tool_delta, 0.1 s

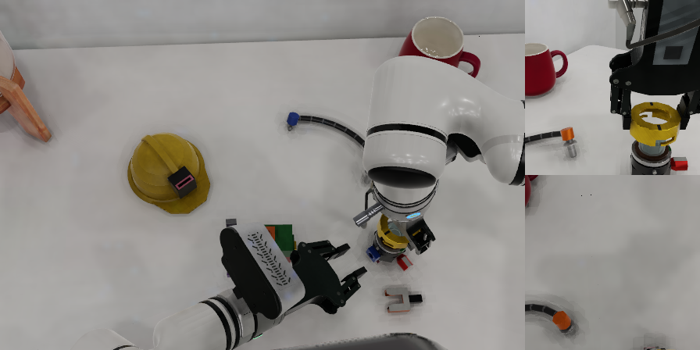R 173 676 253, 20 97 14, 54 1 -84, 50. L 107 706 212, 73 50 46, 53 1 -85, 30. Camera 775, 0 90 43, 100 0 0

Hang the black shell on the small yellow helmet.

R500501506500500500488 L500500500500500499501
